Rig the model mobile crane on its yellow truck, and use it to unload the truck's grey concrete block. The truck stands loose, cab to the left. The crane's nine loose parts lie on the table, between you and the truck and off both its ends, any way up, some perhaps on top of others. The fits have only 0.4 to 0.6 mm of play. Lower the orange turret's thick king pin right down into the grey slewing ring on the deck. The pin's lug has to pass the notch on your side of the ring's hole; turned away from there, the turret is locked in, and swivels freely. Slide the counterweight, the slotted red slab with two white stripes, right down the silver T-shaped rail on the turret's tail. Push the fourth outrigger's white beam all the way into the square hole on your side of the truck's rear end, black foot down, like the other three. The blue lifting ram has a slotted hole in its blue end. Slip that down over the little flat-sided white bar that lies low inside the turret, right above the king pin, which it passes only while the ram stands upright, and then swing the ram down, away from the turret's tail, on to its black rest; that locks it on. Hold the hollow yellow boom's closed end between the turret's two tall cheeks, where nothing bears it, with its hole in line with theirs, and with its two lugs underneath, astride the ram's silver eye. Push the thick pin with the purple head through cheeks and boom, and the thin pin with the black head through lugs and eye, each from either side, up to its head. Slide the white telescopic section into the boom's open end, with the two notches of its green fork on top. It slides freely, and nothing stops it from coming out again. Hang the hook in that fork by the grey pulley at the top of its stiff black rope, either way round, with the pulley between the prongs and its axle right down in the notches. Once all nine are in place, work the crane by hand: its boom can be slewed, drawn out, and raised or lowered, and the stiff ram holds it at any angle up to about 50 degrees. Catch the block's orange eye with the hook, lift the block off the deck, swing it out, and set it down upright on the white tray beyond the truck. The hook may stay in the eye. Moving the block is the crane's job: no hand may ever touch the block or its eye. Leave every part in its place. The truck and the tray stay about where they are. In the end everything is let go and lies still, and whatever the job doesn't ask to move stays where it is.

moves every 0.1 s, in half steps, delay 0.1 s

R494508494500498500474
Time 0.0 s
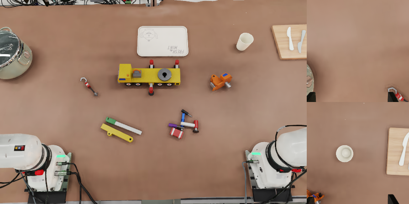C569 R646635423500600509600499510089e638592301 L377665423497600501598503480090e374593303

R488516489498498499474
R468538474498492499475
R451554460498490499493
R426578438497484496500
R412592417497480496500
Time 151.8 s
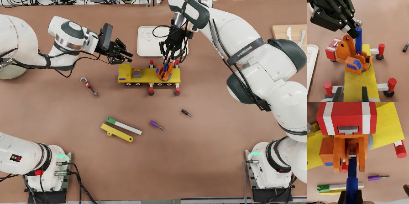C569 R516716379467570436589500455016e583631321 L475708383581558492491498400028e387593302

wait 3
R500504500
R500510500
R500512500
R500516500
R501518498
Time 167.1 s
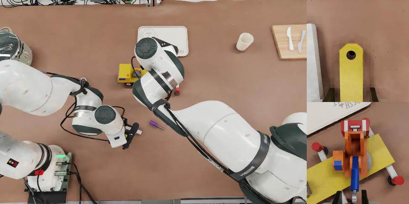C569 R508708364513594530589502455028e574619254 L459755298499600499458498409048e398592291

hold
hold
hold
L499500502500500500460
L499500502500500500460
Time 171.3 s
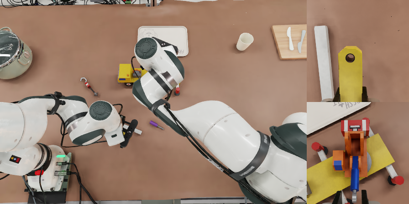C569 R508708364513594530589502454029e575618254 L458741298499600500458499409027e390587263

R511458488484514526517 L514488512501468494490
R519434481475520539500 L521478520503450490490
R530404464459530555500 L531466532505426487490
R539384444446536569500 L537454542507410483490
R543374428430540576500 L539446550508400481490
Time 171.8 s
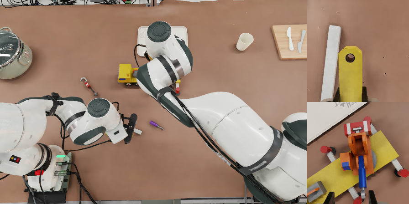C569 R509695367496598521580516442046e582610256 L461739299505600498488499401027e389587262

R544378417420540578500 L539442555506396480490
R541388413412540576500 L537442554504394480490
R537400413410538572500 L538442552501392478490
R528422422415534557500 L538442552499392477490
R522440433424528546500 L538442552495394475490
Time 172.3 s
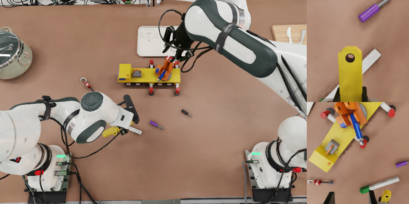C569 R517666358450585485554517417046e605593263 L468730307518598505552495415027e387587255

R513468446442520528500 L538444552492394473490
R507488456457514518500 L539444550490394472490
R501510464471510507500 L539444550485394472490
R500524470478506502500 L539444550484396471490
R500532475482504500500 L539442550481396467490
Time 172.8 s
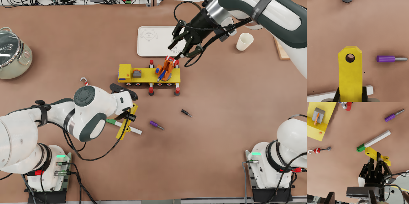C569 R518656354436572473545507411046e612590265 L475722315529595511591476466027e387588249

R503532477483504498500 L539442550479398466490
R504532480485504499500 L539442550476398465490
R506532480485504499500 L539442550473400465490
R504528484487502500500 L539442550470400464490
R500518491491502500500 L541442551469402461490
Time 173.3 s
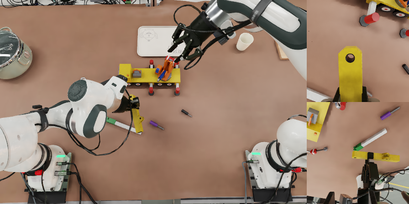C569 R519659351437572471544502410046e612590265 L482713322541590517584456530027e388589247

R498508499 L541442551467404460490
R497500505 L542442549463404458490
R499498506 L542442549459406458490
R498498504 L542442549457408457490
L543442552454410455490
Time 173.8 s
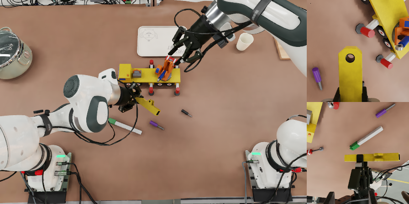C569 R519661351436570469544500410046e614589267 L488704330551583523538454580027e389589247

L543444552453410452490
L543446552451414451490
L544450550448416452490
R503498504 L543458548451426456490
R504500502 L538462547454436460490
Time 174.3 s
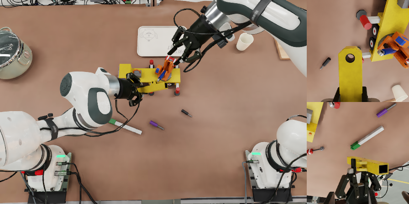C569 R518660351436570469544500410046e614589267 L494694336560574530480478595027e389589249

R504500502 L532472542462452469490
R504502502 L525480538471464478490
R504502500 L517488532481476485490
R504502500 L511492526487484491490
R504502502 L508494523492488494490
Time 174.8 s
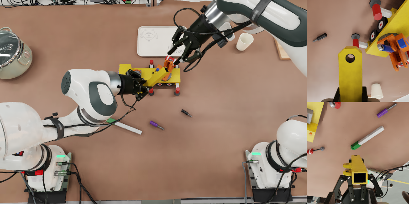C569 R518660351436571469544500410046e614589267 L497691339564570531460496592027e390588253

L508494520493490496490
L508492520495492497490
L508494520495492497490
L507496517496494498490
L504498514
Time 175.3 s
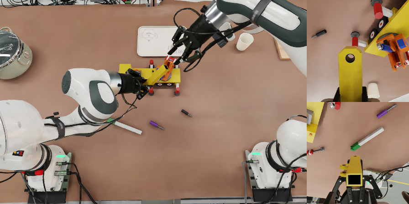C569 R518660351436571469544500410046e614589267 L498690341564570532457498590027e390588254

L502500508
hold
hold
hold
hold
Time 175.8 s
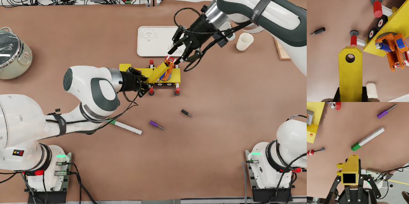C569 R518660352436571469544500410046e614589267 L498691342564570532456500590027e390587257

hold
hold
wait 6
R498508499
R494516499
R485538499
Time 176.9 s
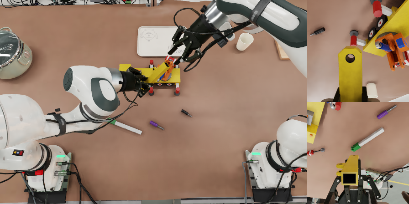C569 R518661351437571469544500410046e613590267 L499691342564570532456499590027e390587257

R477556501500502500500
R469564499
R464560495
R464546492
R464534492496498507500
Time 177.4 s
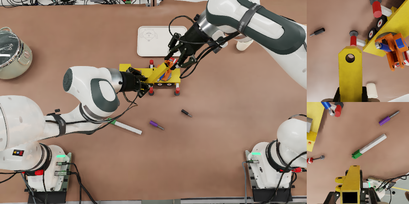C569 R515670350439574472543500410046e612590267 L498690342563570532456499590027e390587256

R469522495494498508500
R475516496494498508500
R482508500494500508500
R486504501495500509500
R488502501496500507500
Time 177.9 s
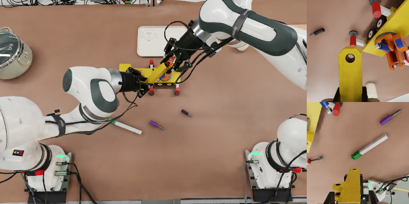C569 R512674349439574471543500410046e612590270 L498690342563570532456498590027e390587256

R488502501496500507500
R488502501496500507500e527492535
R488502501496500507500e527492535
R488502496494498506460
R492502494494498506460
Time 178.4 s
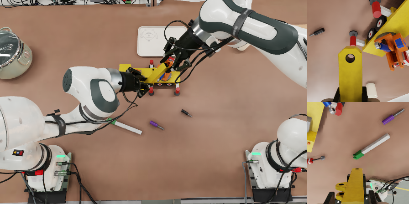C569 R511674350438573472543501410044e614589272 L498690342563570532456498590027e390587256

R496500495495498504460
R498498499496500503473
R500496500500500500473 L504500500
R500496500501500498473
hold
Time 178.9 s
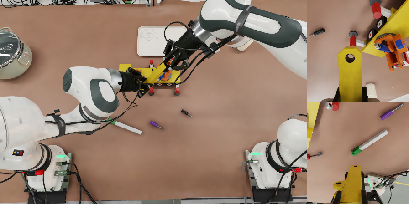C569 R510674349437571469543499410027e617589276 L498691342563570532455499590027e390587256

hold
hold
hold
hold
hold
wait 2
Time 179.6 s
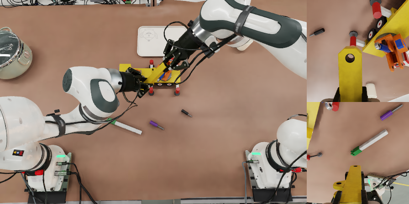C569 R510674349437571469543499410027e617589276 L498691342563570532455499590027e390587256

hold
hold
hold
hold
hold
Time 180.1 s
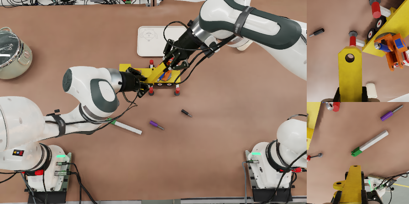C569 R510674349438572470543500410027e616589275 L498690342563570532456498590027e390587256

hold
hold
hold
hold
L503500499498500499516
L503500499498500499516
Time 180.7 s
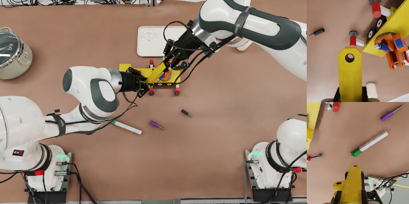C569 R510674349438572470543499410027e616589275 L498690342563570532456498590027e390587256

L501500498498500499516
L497502501500500500509
L490504506
L488506505
L488506505
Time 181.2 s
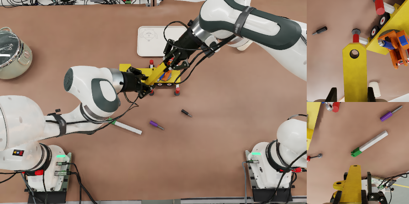C569 R510674349438572470543499410027e616589275 L500690341564570531458499591043e390587256

L488504505
L489504503
L490504502
L493502501
L488492498
L483482493
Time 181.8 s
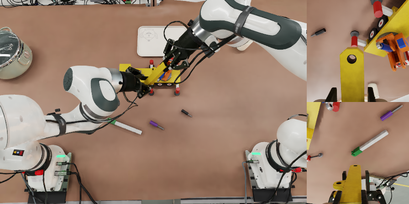C569 R510673349437572470543499410027e616589275 L498691342564570531457499590043e389587255

L463456480
L446434465
L434432454513514509495
L430440445527530521495
R510506503502502496490 L445478446541550533500
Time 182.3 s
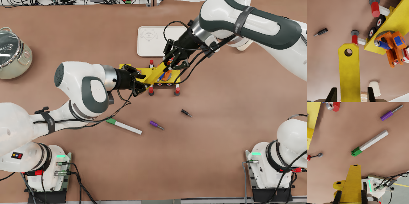C569 R510673349437572470543499410027e616589275 L493684339564571529464494593038e385589246

R517510507502502492490 L463512455550562542500
R543520518505506482490 L478540464552574548500
R567530527507508470490 L493556471553580550500
R604544539512514452490 L500560475551584549500
R629550548514518439490 L505564478549588549500
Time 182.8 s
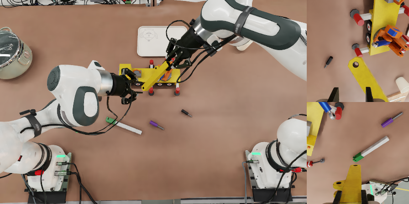C569 R516677353443577473541498409027e614589273 L489688332557578527513459591038e382591238

R645554554518522432490 L508566481547590548500
R653554556520524427490 L510566485545590547500
R655554557522526428490 L514562487545592544500
R653554556524528429490e439528445 L521558486542594540500
R637548550524526438490e442528451 L524556485539596537500
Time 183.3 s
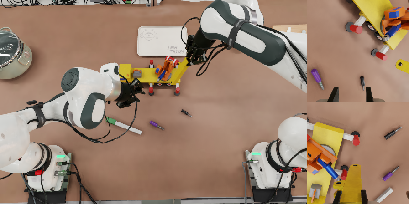C569 R542687364474596487528495404027e607592267 L488700328546586520570450551038e385589246

R620542543525522445490 L525554486538598536500
R590528536520516458490 L525556486534598534500
R568518529518514466490 L525556486532600533500
R545506522514510478490 L526554485531602532500
R529500518510506485490 L527554483527602530500
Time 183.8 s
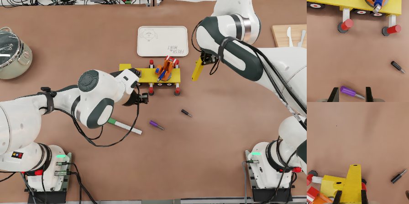C569 R557693369495600496519497402027e601595262 L489711325535592515593466486038e389587258

R520496513508504489490 L530554482524602527500
R517494511507504490490 L530552482521604525500
R515494510507504490490 L531552480517606523500
R515494510507504490490 L531552480516606522500
R511494508506502492490 L530554477512606520500
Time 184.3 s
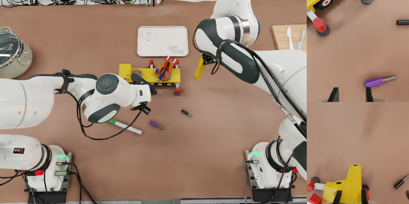C569 R558693370498600498517499402027e599596261 L490722322524596511567491426038e392588275

R504496505505502496490 L531554476508606520500
R502496501 L527556478505608521500
L528556476505608521500
R497498496 L528554476504608518500
R497498496 L528554476505608516500
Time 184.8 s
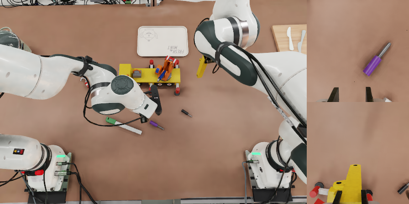C569 R559693371501600501516500401027e598596260 L492733318515599501504501400038e394593297

L527548483502598513500
L525542486502586510500
L524530493502564508500
L522520498502546505500
L520510501505528503500
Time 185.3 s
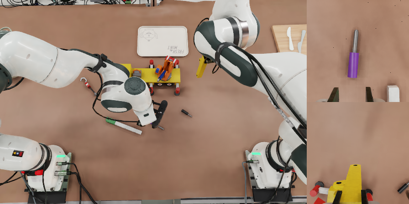C569 R559692371500600501516501401027e599596260 L494741315507600494455498411038e397600309

L515502506506516501500
L512496507506510501500
L511494508506506501500
L511494508506506501500
L511494508506504501500
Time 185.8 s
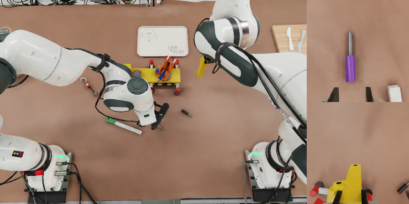C569 R559693370501600501516501401027e599596260 L494742315507600494450498413038e398602312

L511496506504504500500
L508498502
L505500498
hold
hold
